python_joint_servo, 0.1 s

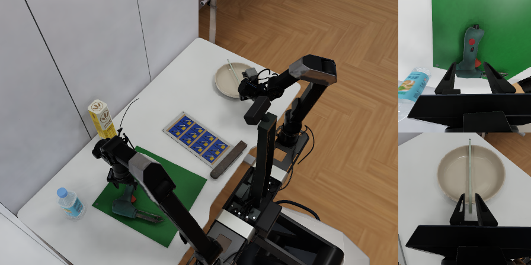R joints 25 78 -25 2 -46 49, 246 -347 70, 64 -50 -59, -62 -78 -1, 25. L joints -5 127 -119 80 4 57, 371 303 66, -1 8 -100, -89 -45 -2, 63. Camera -158 613 1237, 31 -46 -83, -83 -56 0
right.servo_j([0.440, 1.368, -0.432, 0.031, -0.801, 0.856])
right.gripper.move(0.025)
left.servo_j([-0.095, 2.218, -2.074, 1.402, 0.068, 0.997])
left.gripper.move(0.063)

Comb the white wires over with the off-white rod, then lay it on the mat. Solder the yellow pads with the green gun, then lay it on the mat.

right.servo_j([0.404, 1.397, -0.376, -0.088, -0.774, 0.824])
right.gripper.move(0.024)
left.servo_j([-0.097, 2.225, -1.986, 1.331, 0.069, 0.994])
left.gripper.move(0.062)
